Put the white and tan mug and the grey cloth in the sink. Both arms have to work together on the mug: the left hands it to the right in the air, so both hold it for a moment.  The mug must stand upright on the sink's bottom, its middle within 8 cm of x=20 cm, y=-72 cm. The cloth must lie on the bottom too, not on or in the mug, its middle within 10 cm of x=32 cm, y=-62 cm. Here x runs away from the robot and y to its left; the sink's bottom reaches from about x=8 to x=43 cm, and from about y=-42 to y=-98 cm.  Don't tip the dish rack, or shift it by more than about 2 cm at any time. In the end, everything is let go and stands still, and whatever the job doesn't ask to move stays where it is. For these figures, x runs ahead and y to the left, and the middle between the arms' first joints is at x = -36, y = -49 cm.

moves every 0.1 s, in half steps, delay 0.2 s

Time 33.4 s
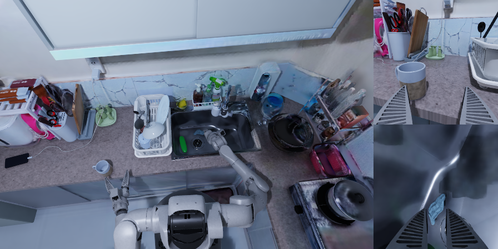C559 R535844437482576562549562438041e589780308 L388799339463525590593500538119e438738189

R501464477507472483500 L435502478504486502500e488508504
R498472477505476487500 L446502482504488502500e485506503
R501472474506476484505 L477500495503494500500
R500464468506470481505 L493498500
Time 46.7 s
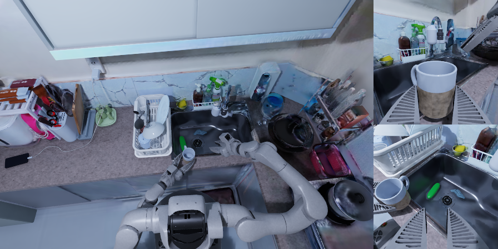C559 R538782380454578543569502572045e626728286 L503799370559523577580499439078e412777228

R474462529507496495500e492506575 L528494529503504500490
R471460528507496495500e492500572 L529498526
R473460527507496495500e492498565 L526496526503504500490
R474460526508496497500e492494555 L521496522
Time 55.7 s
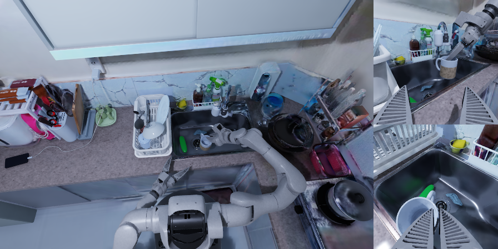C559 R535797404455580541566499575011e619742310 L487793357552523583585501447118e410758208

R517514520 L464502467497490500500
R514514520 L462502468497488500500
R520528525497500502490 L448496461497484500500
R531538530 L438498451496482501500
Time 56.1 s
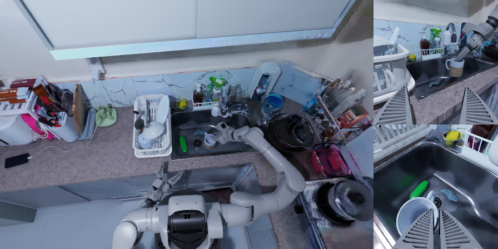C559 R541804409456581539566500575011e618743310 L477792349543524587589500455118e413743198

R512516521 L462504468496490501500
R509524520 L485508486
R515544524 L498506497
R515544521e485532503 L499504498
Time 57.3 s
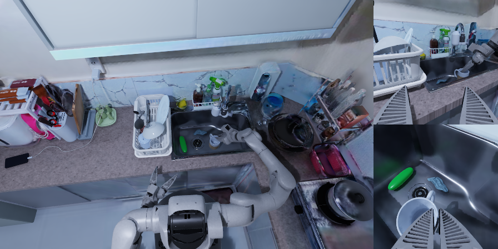C559 R553832421456581539567501574011e613755310 L469791343536525590593500463118e417731192

R493548497e480530499
R489528495
R492522496
R492524496
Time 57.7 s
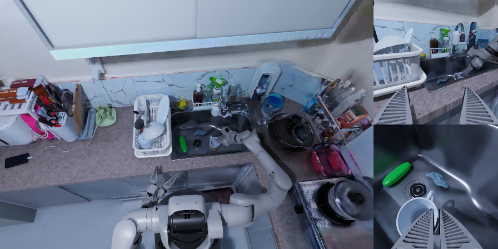C559 R554840421456581539567501574011e610759310 L469791343536525590593500463118e417731192

R494526495
R492520496
R493516497
R492512496
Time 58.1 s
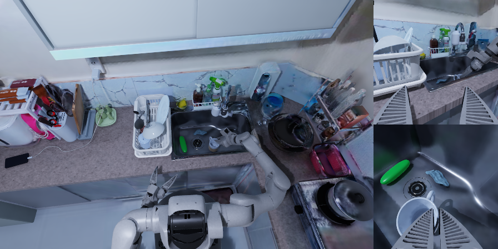C559 R554844421456581539567501574011e609761309 L469791343536525590593500463118e417731192

R495512496
R495512496
R495514496
R492510496
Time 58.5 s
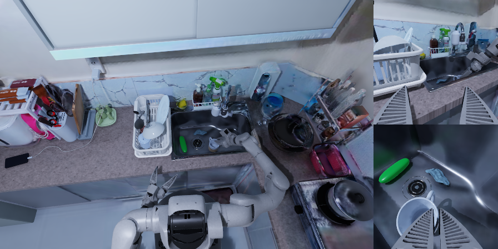C559 R554846421456581539567501574011e609762309 L469791343536525590593500463118e417731192

R494506495
R495502496
R496502498
R496502498
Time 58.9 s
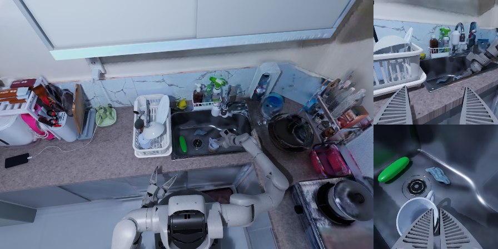C559 R554848421456581539567501574011e608762309 L469791343536525590593500463118e417731192

R493500497
R493500497
R493500497
R493500497
R493500497
R493500497
R495500496
R496500498
hold
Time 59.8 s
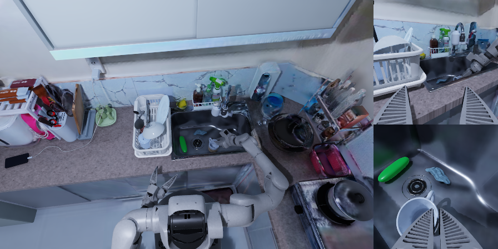C559 R553848421455581538567501574011e608763309 L469791343536525590593500463118e417731192

hold
R499502498
R499506498
R500510500
R499512498
R499510498
R500510500
R502512499
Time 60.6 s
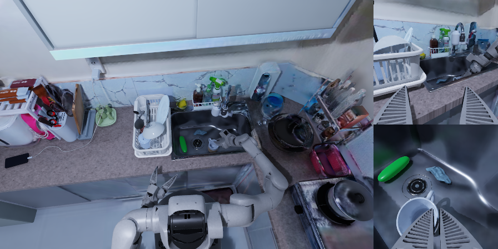C559 R553850421455581538567502575011e608763309 L469791343536525590593500463118e417731192

R500500500
R500500500
hold
hold
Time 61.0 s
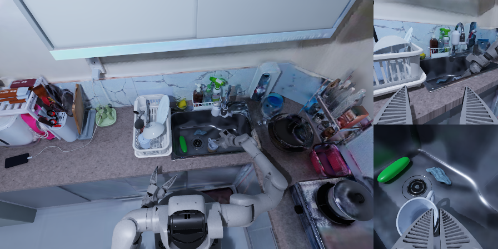C559 R552850422455580539567502575011e607764309 L469791343536525590593500463118e417731192

hold
R503502500500500500514
R503502500500500500509
R503502500500500500508
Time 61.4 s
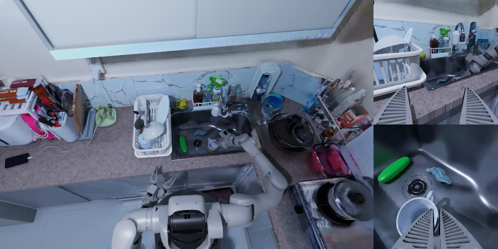C559 R552850421455580538566502575011e607764309 L469791343536525590593500463118e417731192

hold
hold
hold
R500498500501500502516
R500500500500500500516
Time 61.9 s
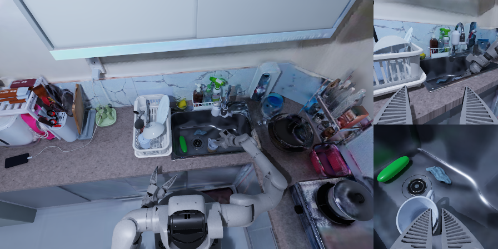C559 R552850421455581538567502575018e607764309 L469791343536525590593500463118e417731192

R500502497500500500510
hold
hold
hold
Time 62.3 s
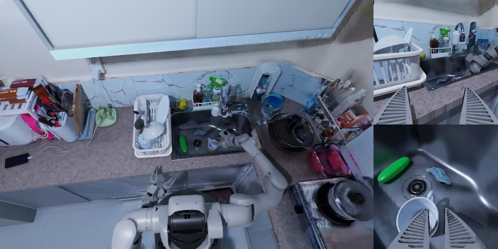C559 R552850422454580538566502575033e607764309 L469791343536525590593500463118e417731192

hold
R508482494
R516464488
R524458485500502500507
R526462481499502498507
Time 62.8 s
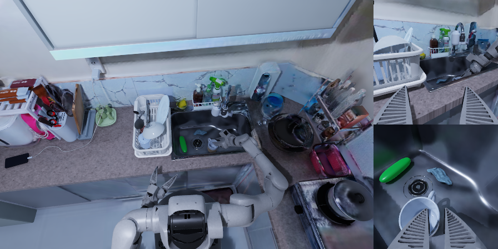C559 R552848421454580539566502575033e609763308 L469791343536525590593500463118e417731192

R521454478499502498507
R516446474502504499505
R510432466503506500511
R506426454503508500509
